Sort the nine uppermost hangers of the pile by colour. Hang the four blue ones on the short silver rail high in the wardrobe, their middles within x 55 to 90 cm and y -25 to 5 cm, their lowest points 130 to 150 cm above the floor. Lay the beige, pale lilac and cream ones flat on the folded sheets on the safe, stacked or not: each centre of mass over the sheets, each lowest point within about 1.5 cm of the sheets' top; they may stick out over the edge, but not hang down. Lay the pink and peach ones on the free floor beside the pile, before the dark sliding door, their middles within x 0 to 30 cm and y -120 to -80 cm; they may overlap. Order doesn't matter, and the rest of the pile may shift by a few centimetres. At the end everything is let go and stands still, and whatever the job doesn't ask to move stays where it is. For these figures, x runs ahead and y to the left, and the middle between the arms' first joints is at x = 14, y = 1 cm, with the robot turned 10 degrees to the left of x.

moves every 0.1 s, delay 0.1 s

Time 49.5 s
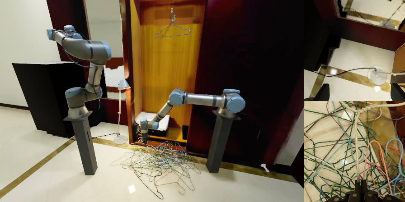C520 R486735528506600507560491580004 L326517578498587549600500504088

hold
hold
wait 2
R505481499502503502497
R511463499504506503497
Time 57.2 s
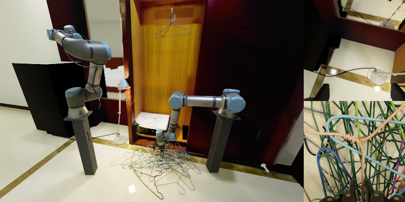C520 R534759505513599496500504600018 L326517578498587549600500504088

R501506500
R500504500
R501503500
hold
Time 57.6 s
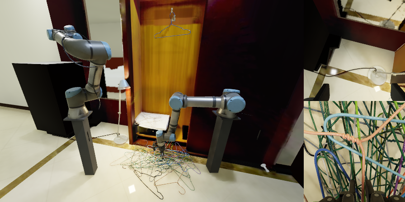C520 R534761505513599496500504600018 L326517578498587549600500504088

hold
R500501500
hold
R500501500500500500483
R500500500500500500483
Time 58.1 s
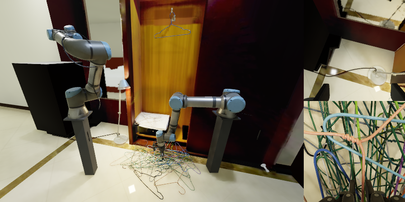C520 R534761505513599496500504600017 L326517578498587549600500504088

R500495500500500500484
R500489500
R499482500
R497477501
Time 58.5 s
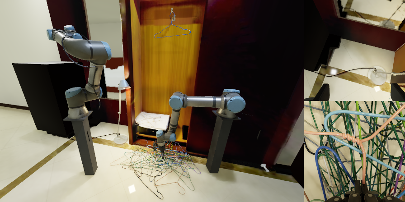C520 R535759505513599496500504600004 L326517578498587549600500504088

R497470501
R498465501
R497454501
R498446501
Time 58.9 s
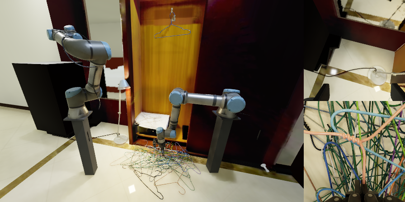C520 R535749505513599496500504600004 L326517578498587549600500504088

R497444501
R498449500
R498470500
R499486500
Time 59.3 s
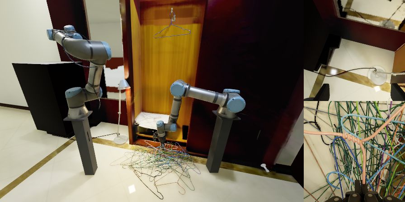C520 R534731505513599496500504600004 L326517578498587549600500504088

hold
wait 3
R513501488501501500497
R527502475503501499497
R545503460504502499497
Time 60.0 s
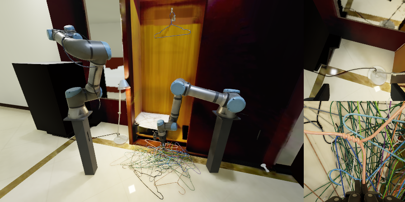C520 R537729502513599497501503600004 L326517578498587549600500504088

R553504453505502498497
R561505448505502498497
R563506448506502498497
R564505448505502499497
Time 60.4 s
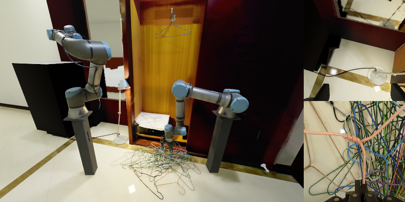C520 R556730485515599503503497600004 L326517578498587549600500504088

R564505449505502499497
R565504450504501500497
R566504450504501500497
R566504451504501500497
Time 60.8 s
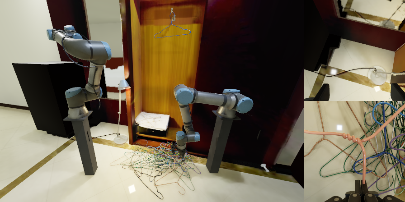C520 R579732467515598508505491599004 L326517578498587549600500504088

R566504452504501500497
R568504454503501501497
R569503454
R569504455502501501497
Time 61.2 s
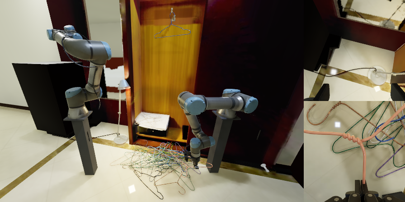C520 R603733449515598512506487599004 L326517578498587549600500504088

R569504456
R570506458501501502497
R571506459500501503497
R572507461499501503497
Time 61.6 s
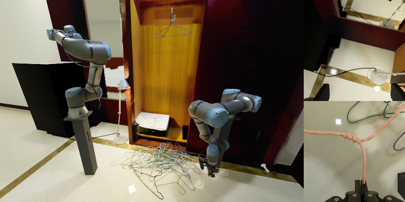C520 R629734433513598513508486599004 L326517578498587549600500504088

R573507463
R573510465498501502497
R574511467498501503497
R574513469498502503497
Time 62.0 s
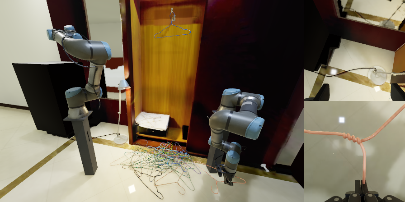C520 R655737419510599512509488599004 L326517578498587549600500504088

R575514471497503502497
R576517475497504502497
R577518479497505502497
R577520485497506502497
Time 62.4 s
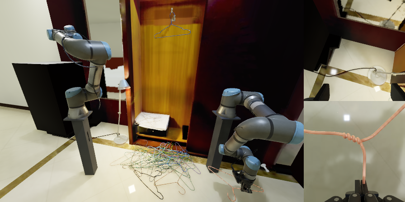C520 R683742409507599507513492599004 L326517578498587549600500504088

R578522491497507502497
R577525505497510502497
R575526514498513502497
R568527532499516501497
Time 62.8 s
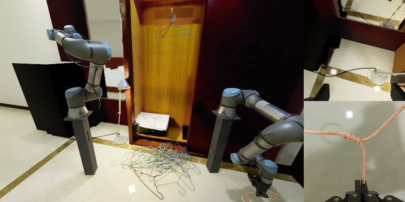C520 R711750407505600503524496597004 L326517578498587549600500504088

R563528541499517500497
R554531551500518500497
R549534553500518500497
R533537543500514500497
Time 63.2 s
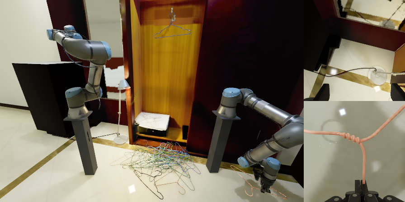C520 R734761422505600501544497590004 L326517578498587549600500504088

R522540532500510500497
R508537514500505500497
R503534507
R499527501
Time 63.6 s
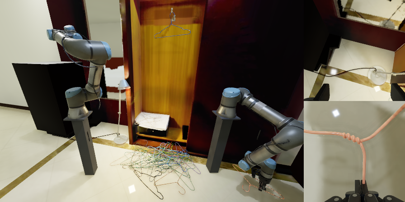C520 R742774432505600500554497584004 L326517578498587549600500504088

R499522502
R499515502
R499512502
R499507501
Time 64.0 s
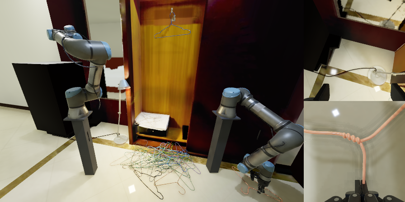C520 R742781432505600500555497584004 L326517578498587549600500504088

R499504501
R499502501500500500514
R499502501500500500514
R499501502500500500514
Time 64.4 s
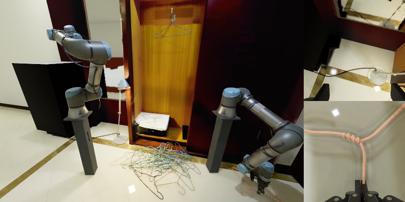C520 R742783432505600500555497584010 L326517578498587549600500504088

R499501501
hold
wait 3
R500490500
R500480500
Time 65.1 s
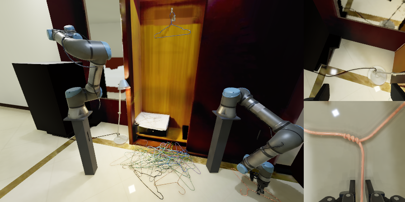C520 R741783432505600500555497584018 L326517578498587549600500504088

R499465499
R499458498
R478454498503495499500
R459454496506491498500
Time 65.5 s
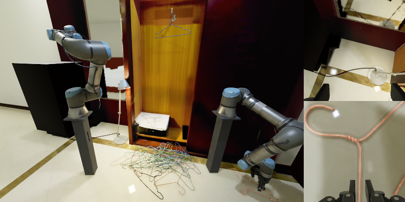C520 R740771433505600501554497584018 L326517578498587549600500504088

R438460497508488497500
R433465497507488496500
R428473500507487496500
R429475500506487496500
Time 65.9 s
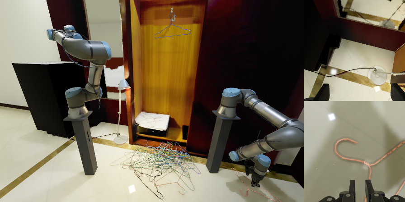C520 R718757432508599511541487590018 L326517578498587549600500504088

R429478502505487495500
R428478503505487495500
R427480506504487495500
R427480507503487495500
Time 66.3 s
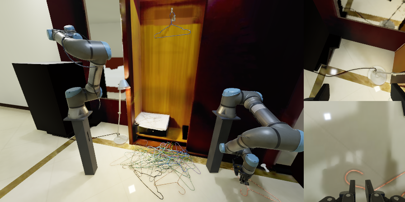C520 R692749433512597519524478595018 L326517578498587549600500504088

R426482511502487495500
R425482513501487494500
R425482517500487495500
R425482519499487494500
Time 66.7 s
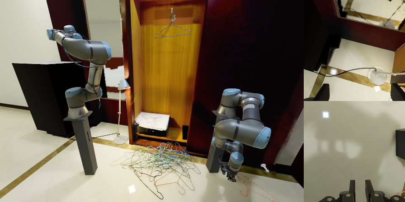C520 R665743437514596524507475597018 L326517578498587549600500504088

R426482523497487495500
R426483526496487495500
R427484530495488496500
R427485530494488497500
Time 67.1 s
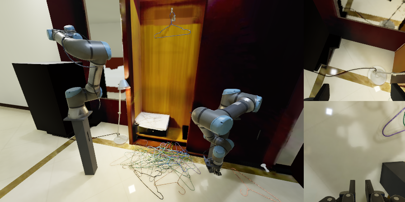C520 R638736446517596523489479597018 L326517578498587549600500504088

R430485534493488497500
R431484536492487498500
R432484539492487498500
R433485540491487499500
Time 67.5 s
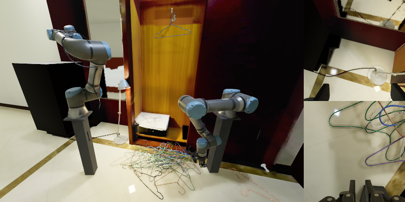C520 R612731458517597517473488596018 L326517578498587549600500504088

R433486542490487500500
R434486543489487501500
R435485544489487502500
R436485545489487502500
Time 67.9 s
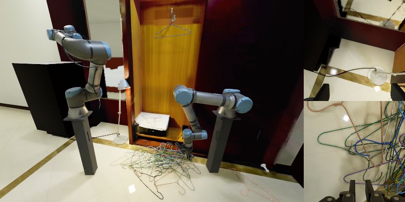C520 R588726473516599507457500590018 L326517578498587549600500504088

R436485547489487503500
R437486548488487504500
R438486550487487505500
R439486550487487505500
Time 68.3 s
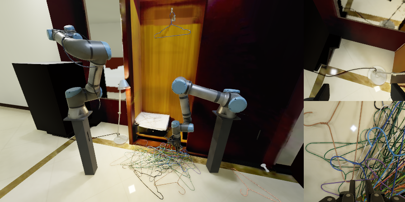C520 R565721490512599494443511581018 L326517578498587549600500504088

R439485551487486506500
R439485551487486507500
R440487552486485508500
R440489552486485508500
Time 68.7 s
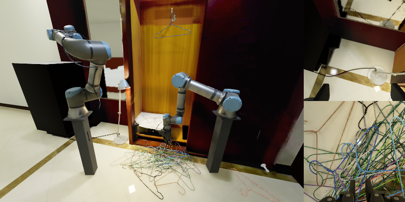C520 R543717509507598479428519567018 L326517578498587549600500504088

R444498547486486509500
R448505540487487509500
R470520517491492505500
R488528499496496502500
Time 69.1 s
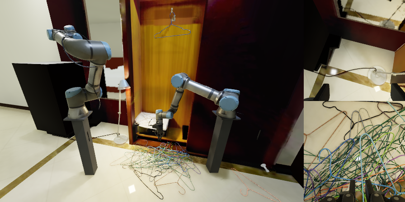C520 R523716525501593464416521550018 L326517578498587549600500504088

R502523491
R500509496
hold
hold
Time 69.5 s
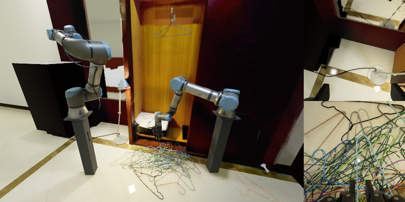C520 R522723524501592462415521548018 L326517578498587549600500504088

hold
R500514493
R500529487
R500547479
R500552476
R500550477
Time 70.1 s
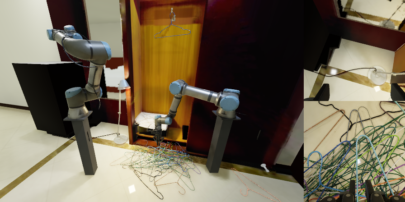C520 R522734519501592462415521548018 L326517578498587549600500504088

R500544480
R500534485
R500529487
R501521491
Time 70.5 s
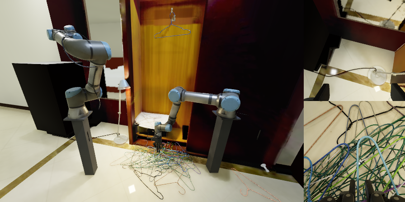C520 R522749512501592462415521548018 L326517578498587549600500504088

R501518492
R501513494
R500512495
R500508496
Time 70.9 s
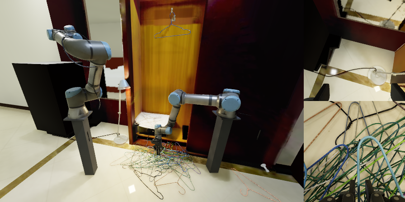C520 R522755510501592462415521548018 L326517578498587549600500504088

R500506497
R500503498
R500502499
R500502499
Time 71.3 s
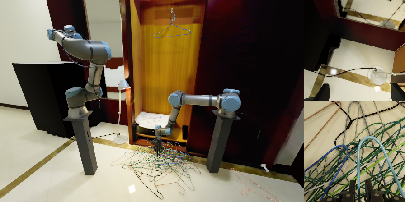C520 R522757509501592462415521548018 L326517578498587549600500504088

R501502499
R500502499
hold
R500500499500501500483
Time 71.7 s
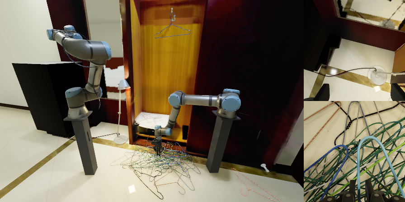C520 R522757509501592462415521548018 L326517578498587549600500504088

R501500500500501500483
R501495500500500500484
R500489501
R499483500
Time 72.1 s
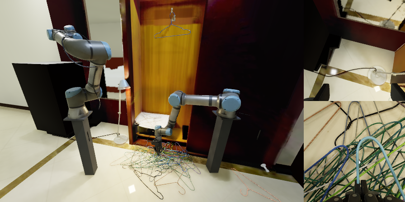C520 R522757508501592462415521548004 L326517578498587549600500504088

R498482500
R497482497498500501496
R497482495496500502496
R497481496496500503496
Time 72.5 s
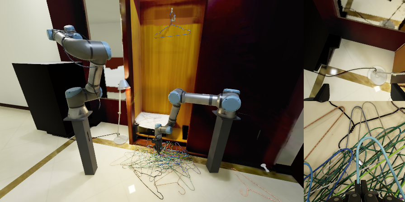C520 R522751507501592460415522548004 L326517578498587549600500504088

R498481499497501502496
R498479501
R498478501
R498470501
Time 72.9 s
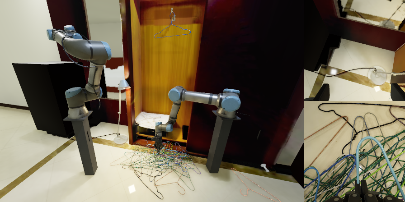C520 R522744506499590457415522547004 L326517578498587549600500504088

R498462501
R498453501
R499451501
R499468501
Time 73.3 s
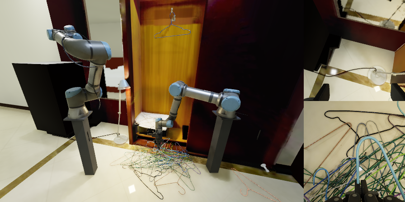C520 R522731507499590457415522547004 L326517578498587549600500504088

R499486501
hold
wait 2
R503482495502506499496
R505464490503511497496
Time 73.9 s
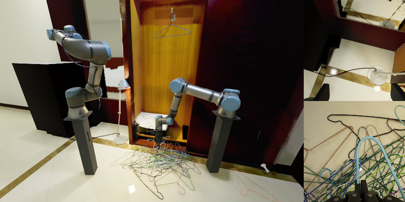C520 R522725507499590457415522548004 L326517578498587549600500504088

R505439490506516496496
R503429494507517497496
R501421501510517498496
R499420507511515500496
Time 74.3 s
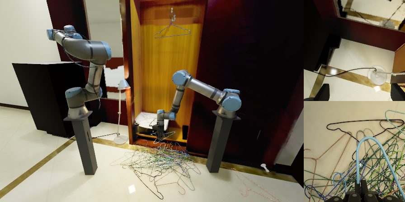C520 R524704504495593464427521565004 L326517578498587549600500504088

R495420514513512501496
R495420517514510502496
R493421521515509502496
R494421522516508502496
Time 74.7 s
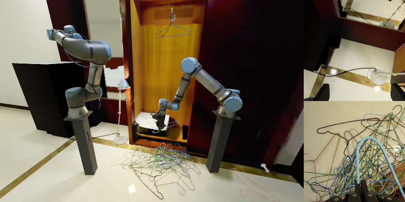C520 R522675509490598481438508578004 L326517578498587549600500504088

R492422525516507503496
R492423525516506504496
R493424527516506504496
R494424527516506504496
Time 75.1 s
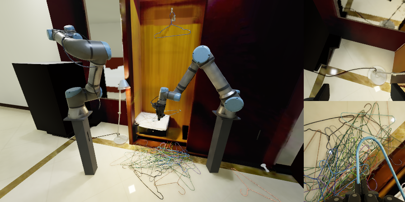C520 R519646518485599502445490583004 L326517578498587549600500504088

R494423528516506504496
R494423528516505505496
R493422528517505505496
R493423528517505505496
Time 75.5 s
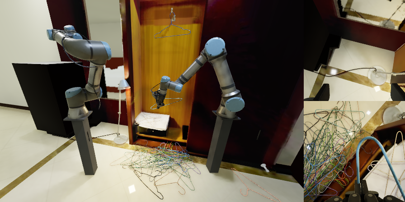C520 R517618528480595524453470583004 L326517578498587549600500504088

R493422528517505505496
R494423528516505505496
R495422528516505504496
R495422528516505504496
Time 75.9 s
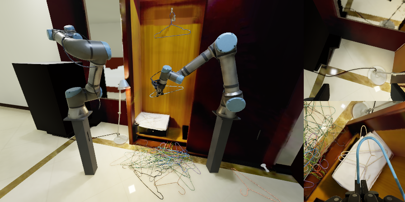C520 R515590539477587544460450577004 L326517578498587549600500504088

R495422528516505505496
R495422528516505505496
R496422527516506505496
R496421527516506504496
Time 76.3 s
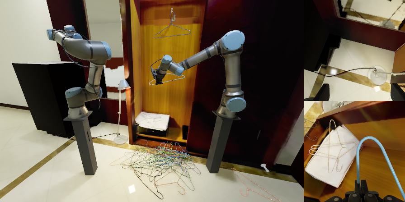C520 R513562549476574562469433567004 L326517578498587549600500504088

R497422526516506504496
R497422526515505504496
R498422525515506504496
R498421526515506504496
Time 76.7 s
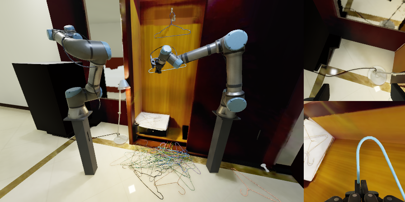C520 R511533559477559577477419555004 L326517578498587549600500504088

R499421526515507504496
R498423525515507504496
R499422524515507504496
R500423524514507504496
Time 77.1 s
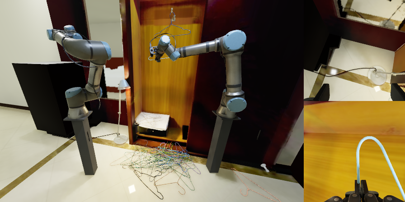C520 R511504568482542589486409540004 L326517578498587549600500504088

R501423524513508504496
R501423524513508504496
R502422522513509504497
R504422522513508505496
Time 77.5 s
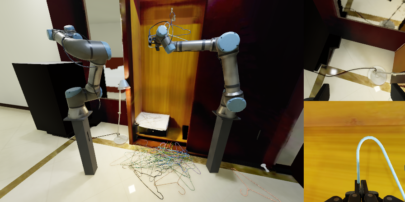C520 R511475577489525596494403525004 L326517578498587549600500504088

R506423521512509505496
R507423521512509505496
R508428518511509505496
R510433517510508505496
